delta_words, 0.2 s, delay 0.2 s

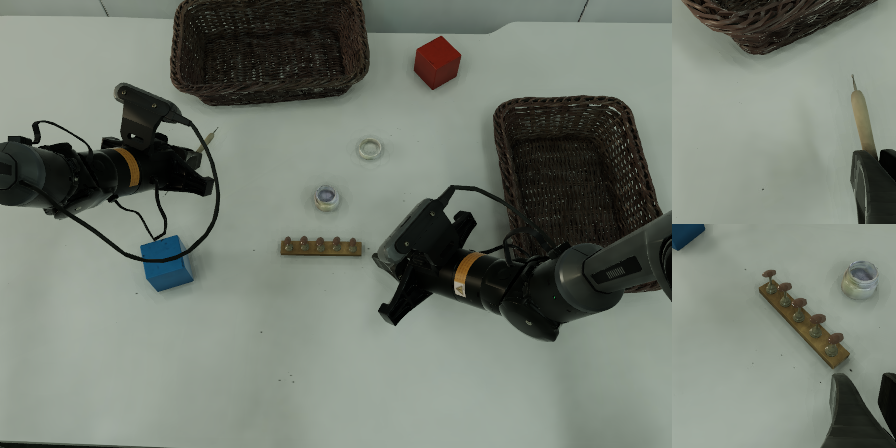R 49 686 299, -60 63 49, 64 0 77, 20. L -220 687 446, 35 73 59, 89 -6 -45, 8. Camera 751, -2 90 45, 100 3 0

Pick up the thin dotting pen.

R right 0 close 1 L right 70 up 32 near 25 tipnear 14 ccw 30 tipright 14 close 8
